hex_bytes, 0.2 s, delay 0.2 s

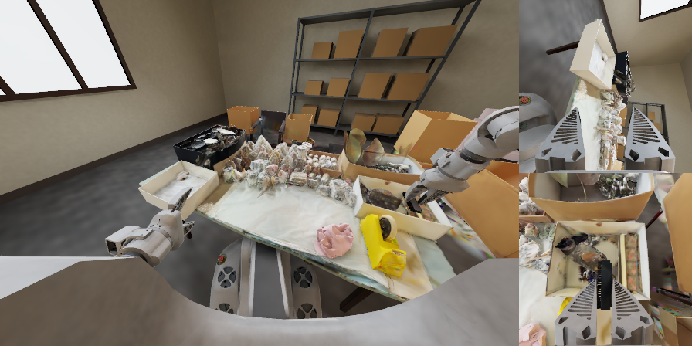R 628 438 415, 10 97 22, 92 0 -40, 33. L -242 388 342, -1 39 92, 2 -92 39, 119. Base. Camera 587, 0 58 81, 100 1 0

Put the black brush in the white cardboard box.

81A8808097FE7FE813C5480080080080080080002A800800800
